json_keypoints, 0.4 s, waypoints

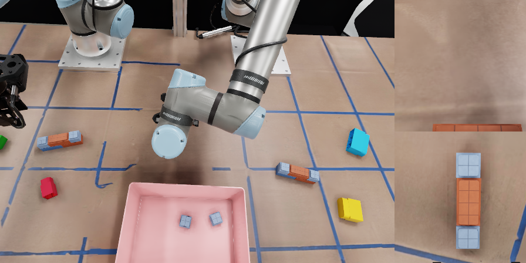R 468 -420 181, 0 0 -100, 97 24 0, 50. L 369 6 50, -70 6 -71, 8 100 1, 63. Camera 812 19 714, -49 6 -87, 2 100 6
{"right": {"points": [467.9, -419.8, 300.6, 433.9, -428.3, 180.7, 501.5, -411.6, 180.6]}, "left": {"points": [453.7, -0.9, 135.1, 372.5, 47.5, 50.2, 366.2, -35.5, 49.7]}}

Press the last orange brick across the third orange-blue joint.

{"right": {"points": [467.5, -418.7, 300.8, 433.7, -427.9, 180.9, 501.2, -410.5, 180.8]}, "left": {"points": [452.4, -2.9, 129.4, 369.2, 26.3, 45.1, 365.8, -16.9, 44.7]}}
